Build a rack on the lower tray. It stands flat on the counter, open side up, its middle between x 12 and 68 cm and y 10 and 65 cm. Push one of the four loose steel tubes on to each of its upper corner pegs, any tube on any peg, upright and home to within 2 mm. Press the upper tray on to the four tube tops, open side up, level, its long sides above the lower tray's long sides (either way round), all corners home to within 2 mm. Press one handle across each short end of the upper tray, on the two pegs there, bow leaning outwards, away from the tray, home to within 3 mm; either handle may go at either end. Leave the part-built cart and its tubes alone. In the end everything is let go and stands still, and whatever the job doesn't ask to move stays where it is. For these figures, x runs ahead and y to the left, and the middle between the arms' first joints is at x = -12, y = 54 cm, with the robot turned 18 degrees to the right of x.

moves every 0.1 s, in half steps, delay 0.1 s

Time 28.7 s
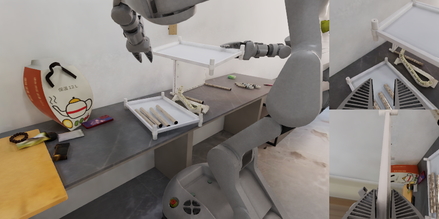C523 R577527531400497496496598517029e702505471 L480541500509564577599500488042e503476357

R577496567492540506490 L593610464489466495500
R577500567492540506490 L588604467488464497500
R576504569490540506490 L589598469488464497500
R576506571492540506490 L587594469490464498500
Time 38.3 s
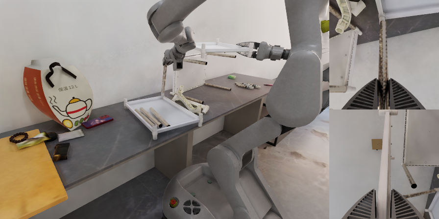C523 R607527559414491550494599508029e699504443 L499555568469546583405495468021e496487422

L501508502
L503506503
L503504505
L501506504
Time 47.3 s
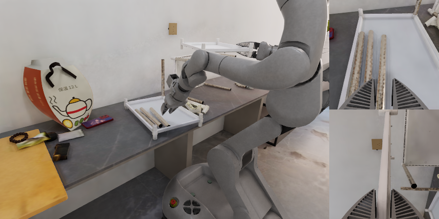C523 R607527559414491550494599508029e699504443 L502601481470574560590502543034e565519357

hold
hold
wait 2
L500522500
L500542502
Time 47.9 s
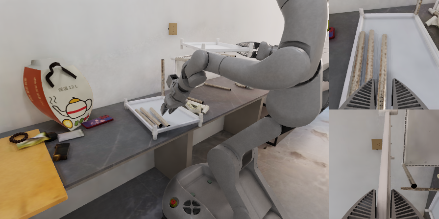C523 R607527559414491550494599508029e699504443 L502602481470574560590503543034e565519357

L501548502
L503544507
L504534507
L504524507
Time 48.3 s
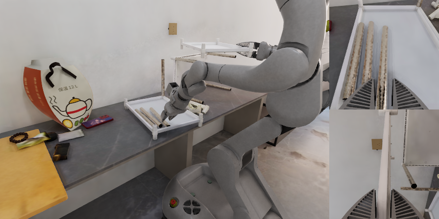C523 R607527559414491550494599508029e699504443 L502611481470574560590502543034e565520358

L503520507
L503520505
L503512505500500502494
L501502504500500502494
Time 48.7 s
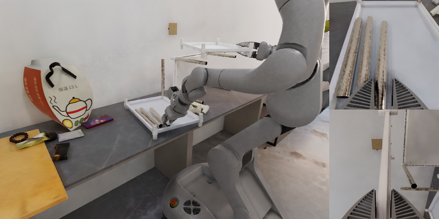C523 R607527559414491550494599508029e699504443 L503615481469574560590502543033e565521359

L501498504500502500495
L499498504
hold
hold
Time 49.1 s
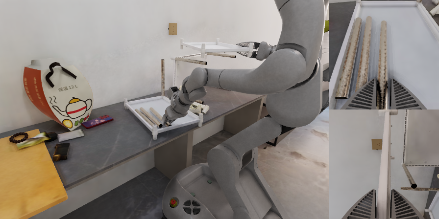C523 R607527559414491550494599508029e699504443 L503615482469574560590502543026e565521359

hold
hold
L502502500498500500494
L500500500500500500494
L501498502500500500488
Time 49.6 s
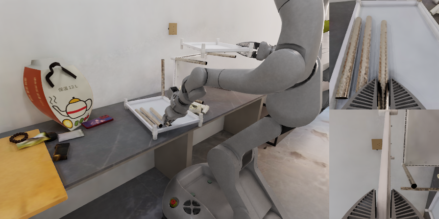C523 R607527559414491550494599508029e699504443 L503616481470575559590503543022e565521360

L501498502500500500488
L500498500500500500489
L500500500500500500494
L500500500500500500494
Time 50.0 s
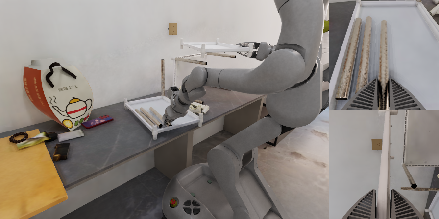C523 R607527559414491550494599508029e699504443 L503615482470574559590503543021e565521360

L500502500500500500494
L500502500500500500504
L500500500
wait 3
L500464500
L500430500
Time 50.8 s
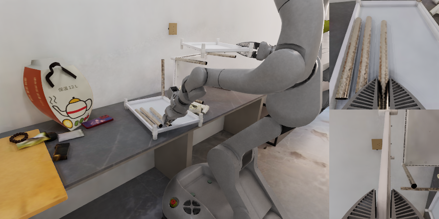C523 R607527559414491550494599508029e699504443 L503614482470574560590503543021e565521359

L495414503499504506500
L491418504497510512500
L483420519494522525500
L473424527491532537500
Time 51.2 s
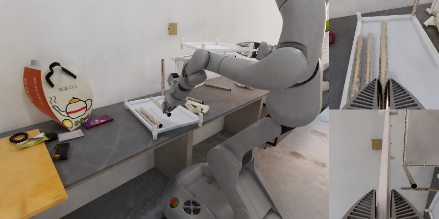C523 R607527559414491550494599508029e699504443 L501598484468573561592509538021e562519357

L462426538489542549500
L455426545487548557500
L451422552488552559500
L450420554488552559500
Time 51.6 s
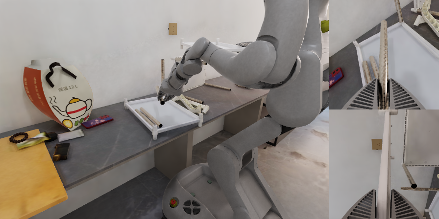C523 R607527559414491550494599508029e699504443 L495585491463567565590542509021e544514354

L452422555488552559500
L452420555488552561500
L451426550486552560500
L451428550484550560500
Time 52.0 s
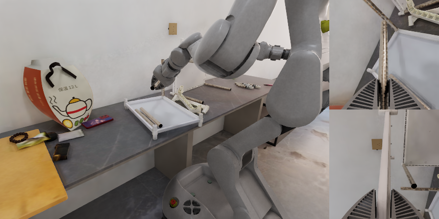C523 R607527559414491550494599508029e699504443 L487571501463557573563573475021e522503356

L449434552482548559500
L449438554480546559500
L444442555478540561500
L444446557475538562500
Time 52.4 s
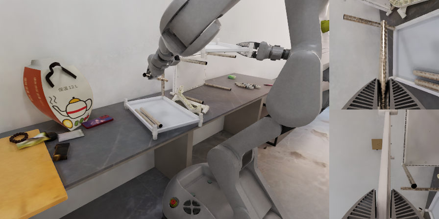C523 R607527559414491550494599508029e699504443 L478561510466553578517585450021e506490362

L441450560473534564500
L438454562471530565500
L440458566469526565500
L441458568469526565500
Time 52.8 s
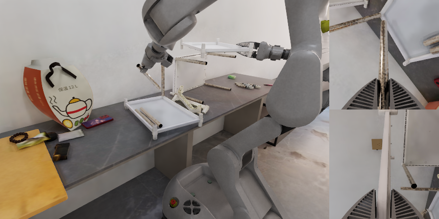C523 R607527559414491550494599508029e699504443 L467555519460553575468568434021e497485374

L443458567469526563500
L444462565469526563500
L446466564470526561500
L449470560470524559500
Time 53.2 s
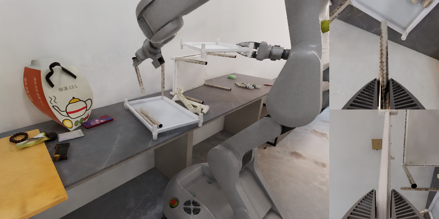C523 R607527559414491550494599508029e699504443 L456550531450550571433529432021e492484388

L461484546477518546500
L474500533485512531500
L488522518494506515500
L496536507
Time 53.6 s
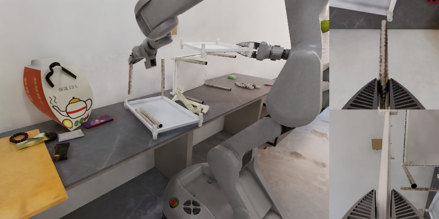C523 R607527559414491550494599508029e699504443 L448549538444545570421498438021e490483397

L501526502
L501510502
hold
hold
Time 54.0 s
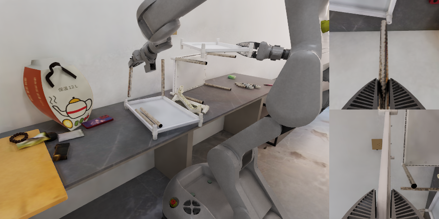C523 R607527559414491550494599508029e699504443 L448553539444545570421497439021e491485399

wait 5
L491502494
L482506488
L475510482
L475510482
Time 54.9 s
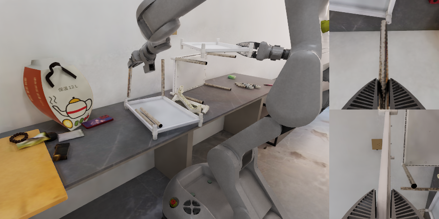C523 R607527559414491550494599508029e699504443 L447554538445545570421497439021e491485398

L480508487
L487506495
L492504498
L496506501
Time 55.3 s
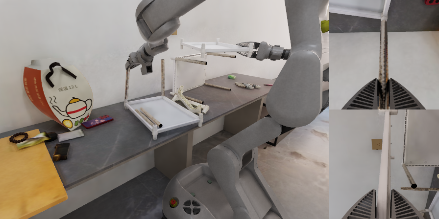C523 R607527559414491550494599508029e699504443 L444555536444545570421497439021e491484397

L498508501
L500508502
L500508502
L500506502
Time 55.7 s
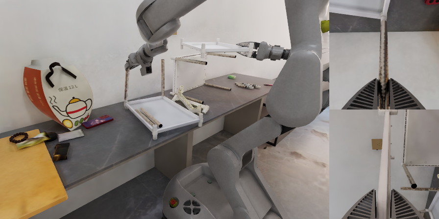C523 R607527559414491550494599508029e699504443 L443556536444545570421497439021e491485397

L498504501
L498504501
L497506503
L497506503
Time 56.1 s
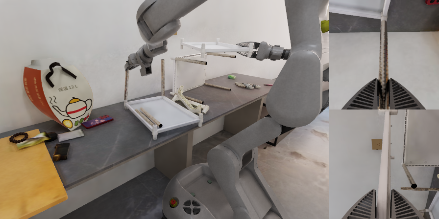C523 R607527559414491550494599508029e699504443 L443557537444545570421497439021e491485398

L497504503
L497502503
L497502503
L497502503
